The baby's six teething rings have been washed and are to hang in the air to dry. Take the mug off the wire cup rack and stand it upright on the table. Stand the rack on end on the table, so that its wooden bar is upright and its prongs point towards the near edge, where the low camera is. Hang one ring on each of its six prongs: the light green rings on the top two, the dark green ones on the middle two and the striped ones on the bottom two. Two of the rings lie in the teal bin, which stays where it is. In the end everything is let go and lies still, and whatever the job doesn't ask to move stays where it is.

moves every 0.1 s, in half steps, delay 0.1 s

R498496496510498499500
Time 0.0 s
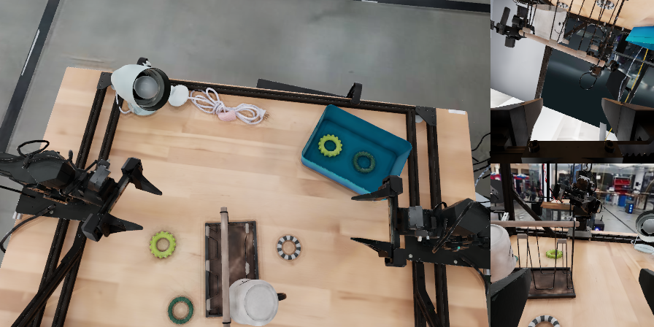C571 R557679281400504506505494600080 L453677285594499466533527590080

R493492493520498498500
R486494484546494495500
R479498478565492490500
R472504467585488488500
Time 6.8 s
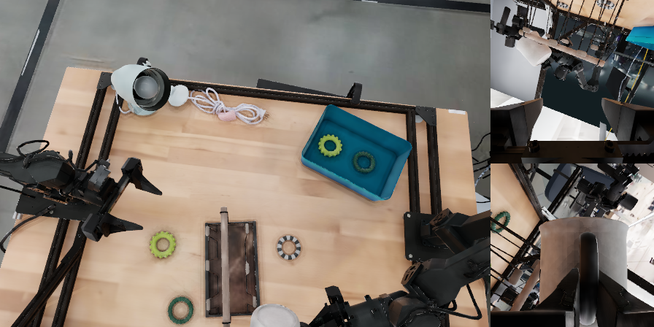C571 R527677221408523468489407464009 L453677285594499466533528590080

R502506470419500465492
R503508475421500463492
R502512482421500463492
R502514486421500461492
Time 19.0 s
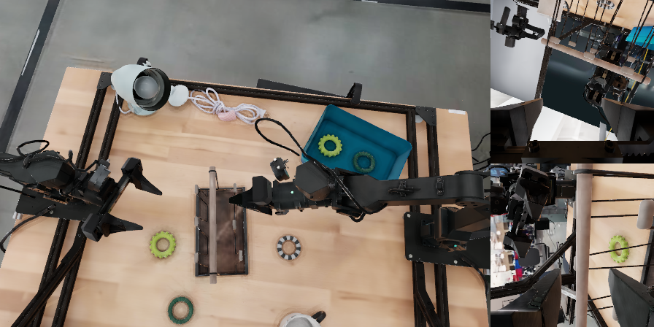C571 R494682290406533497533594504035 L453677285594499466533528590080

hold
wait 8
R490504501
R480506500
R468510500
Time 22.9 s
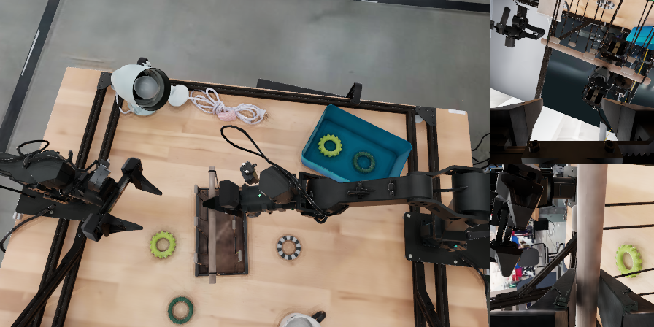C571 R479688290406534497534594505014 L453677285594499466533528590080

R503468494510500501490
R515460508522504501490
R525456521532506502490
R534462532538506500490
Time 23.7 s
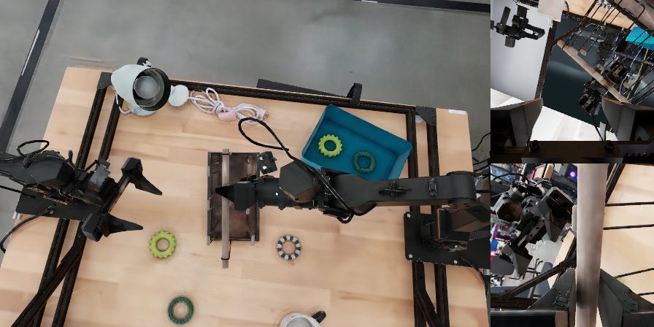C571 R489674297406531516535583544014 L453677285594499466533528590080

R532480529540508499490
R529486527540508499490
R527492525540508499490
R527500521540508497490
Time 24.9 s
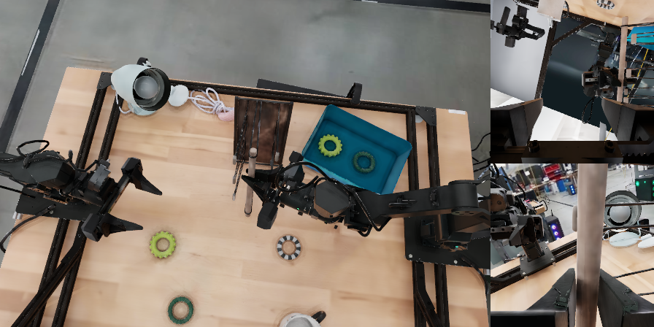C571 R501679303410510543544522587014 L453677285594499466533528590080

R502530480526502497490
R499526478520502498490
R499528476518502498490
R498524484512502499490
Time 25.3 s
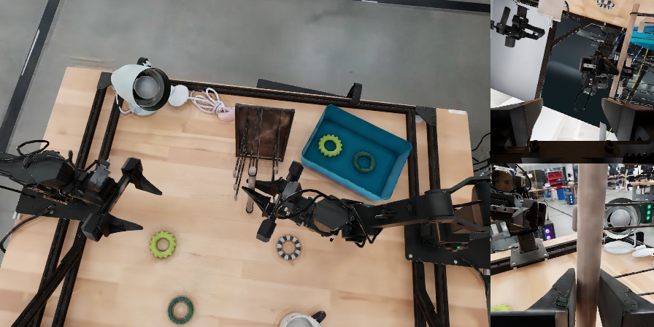C571 R500684298410505544544509589014 L453677285594499466533528590080

R499520492506500499490
R500514498
R500510500
hold
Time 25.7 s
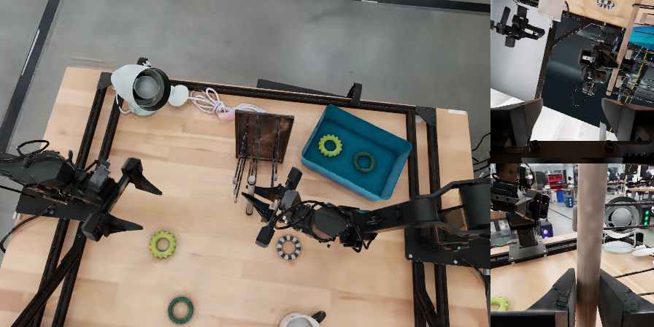C571 R500686298410505544544508589014 L453677285594499466533528590080

hold
hold
hold
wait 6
R500500500502500500520
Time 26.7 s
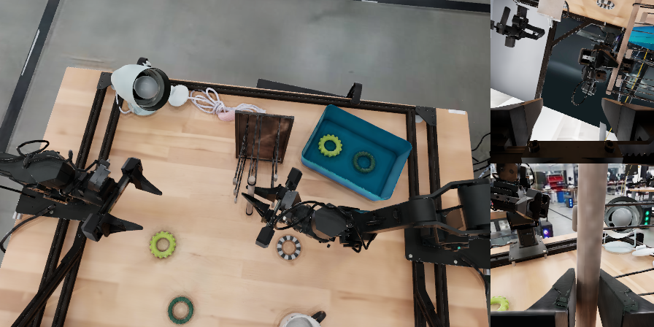C571 R500687298410505544544508589014 L453677285594499466533528590080

R500500500502500500520
R500500500500500500516
hold
hold
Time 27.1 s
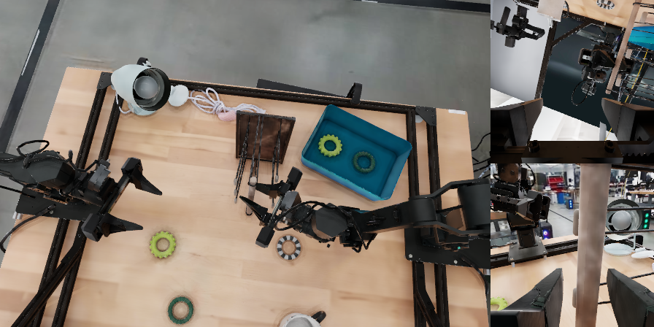C571 R500686298410504544544507590032 L453677285594499466533528590080

hold
R525502487
R549500474
R562500463
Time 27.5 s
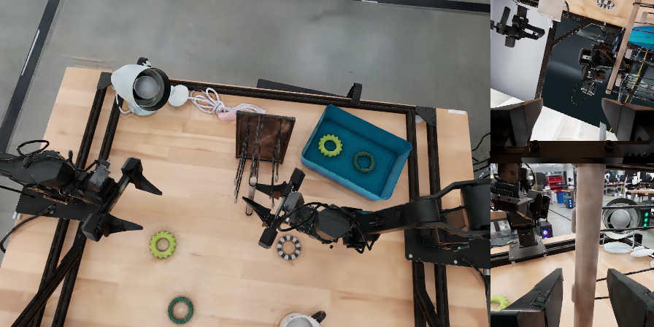C571 R507686294410504544544507590032 L453677285594499466533528590080

R564494458
R565492436499496494500
R567490416501492492500
R558510395505470477500
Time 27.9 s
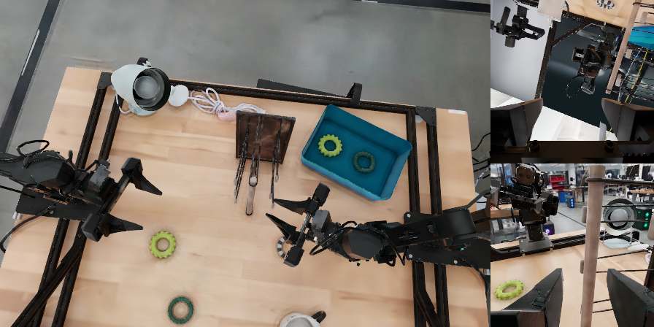C571 R518684282409506541541505591032 L453677285594499466533528590080

R551524383508454465500
R561546386509444455500
R578554394511444454500
R586558405511446454500
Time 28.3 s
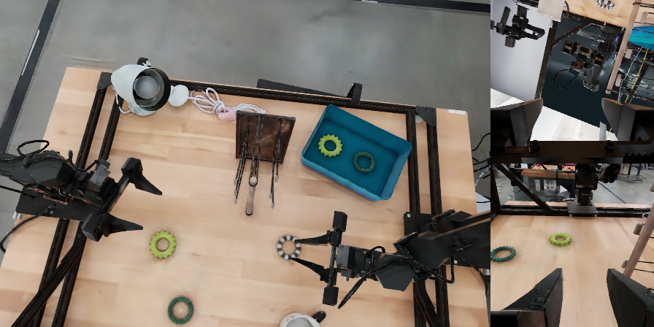C571 R531690260405530510508493599032 L453677285594499466533528590080

R587560403511446454500
R583558402511448454515
R578556396511448454515
R574552393511448454524
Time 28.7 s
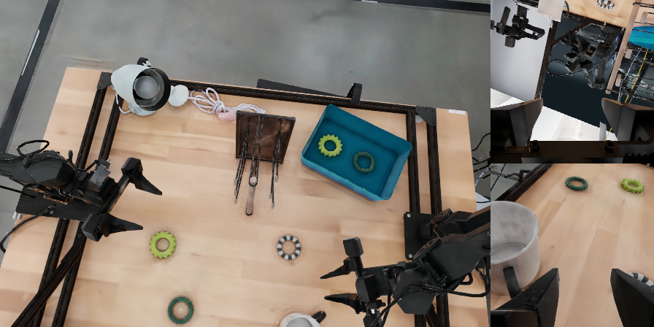C571 R548702240422559480468490594046 L453677285594499466533528590080

R576556390513448452516
R587552401515450452523
R596546412516454452516
R572544445512468466513
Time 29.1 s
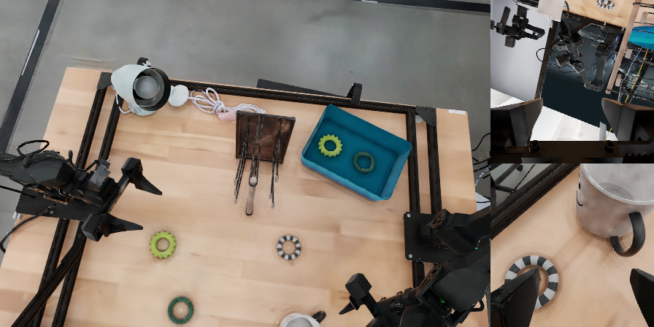C571 R566713219459584465434499575076 L453677285594499466533528590080

R543542471508482481505
R517534490503494494500
R507524495
R500512500
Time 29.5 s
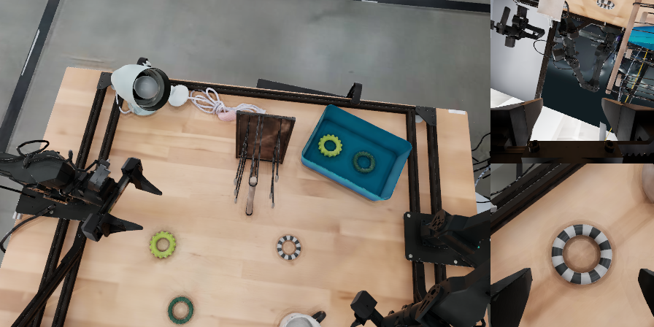C571 R570718217465587465431501572079 L453677285594499466533528590080

R502506502
hold
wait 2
R493510493
R484516486
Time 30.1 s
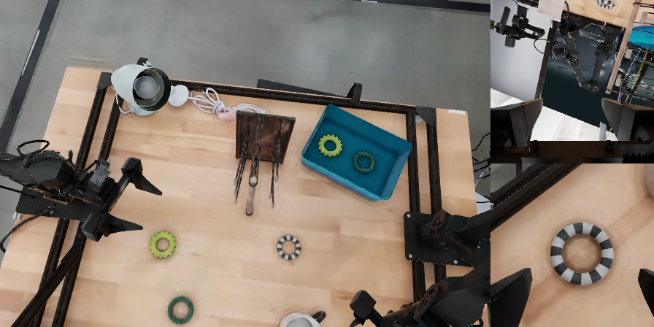C571 R570720217465587466431501572079 L453677285594499466533528590080

R480528480
R475532479500500498500
R486532487
R496528496
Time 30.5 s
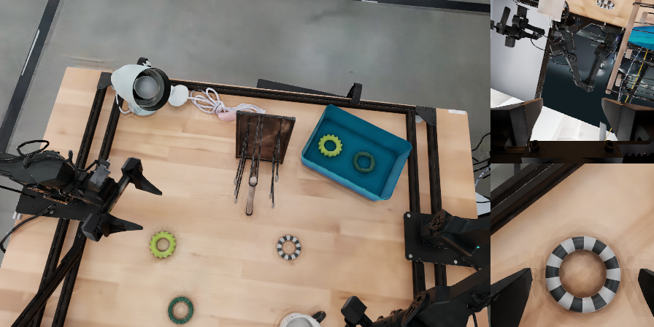C571 R566726213466587465431502572079 L453677285594499466533528590080

R502520500
R502514502
R500506500
R500504502
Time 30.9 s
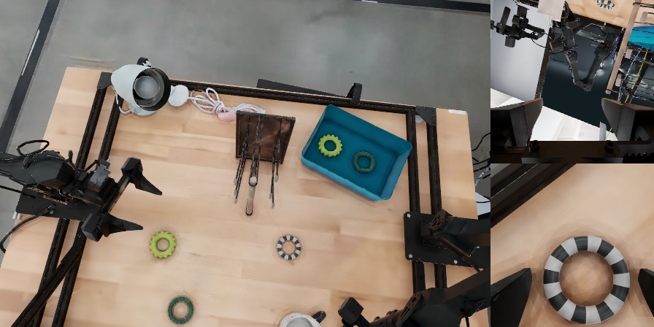C571 R566728213466587465431502572079 L453677285594499466533528590080

R500502502502500500460
R500502502502500500460
R502502502500500500460
R500502502500500500460
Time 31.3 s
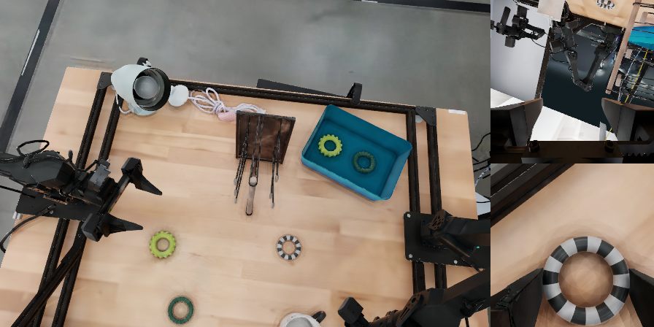C571 R566728213466587465431502572060 L453677285594499466533528590080

R500502502500500500460
R500500500500500500460
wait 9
R500490500
R502482502
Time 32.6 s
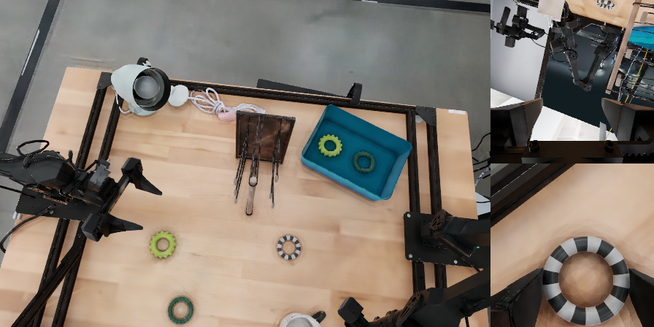C571 R566728214466588466431502572060 L453677285594499466533528590080

R498450496
R495424493
R491392491
R491374493
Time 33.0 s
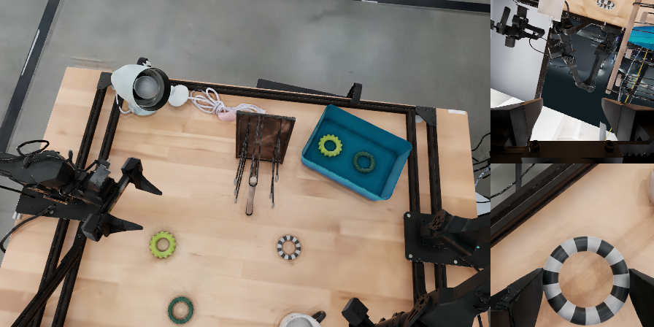C571 R566715213466588466431502572060 L453677285594499466533528590080

R483386510509496507490
R475408525520492512490
R449446546536486518490
R428470559547484525490
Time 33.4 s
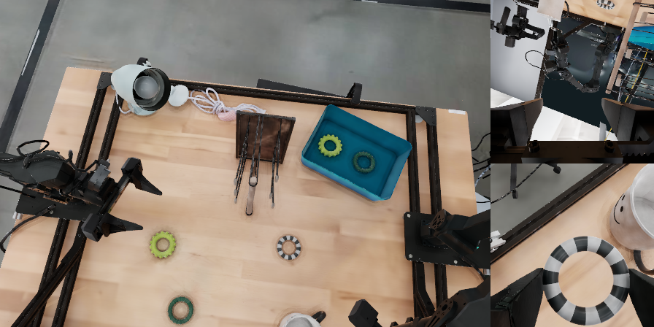C571 R560697217463589475427488568060 L453677285594499466533528590080

R420488572559478523490
R419492580565476519490
R423490584566476510490
R431490585567474506490
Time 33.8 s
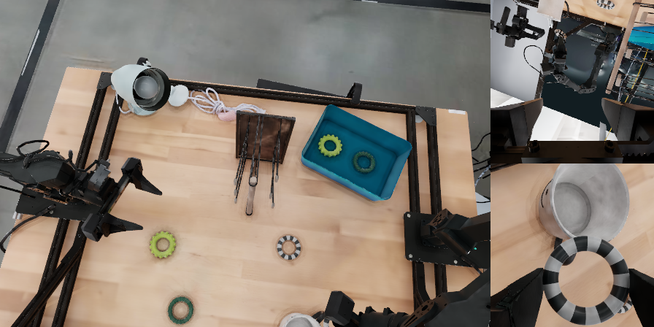C571 R543696235454588511419453536060 L453677285594499466533528590080

R438486586568476500490
R442484587568476494490
R448480587567476488490
R450480586567478484490
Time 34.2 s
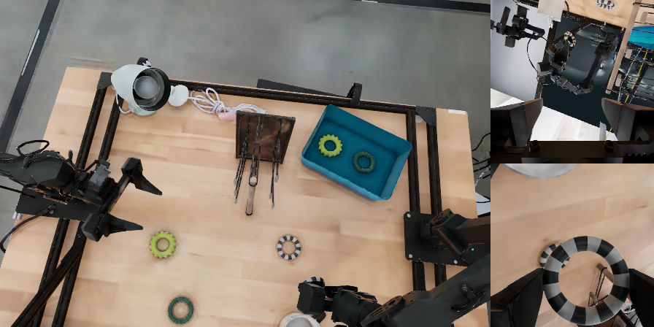C571 R533694250454580538414450503060 L453677285594499466533528590080

R456478586564480478490
R461476583563480472490
R467476580561482467490
R469478578558484465490
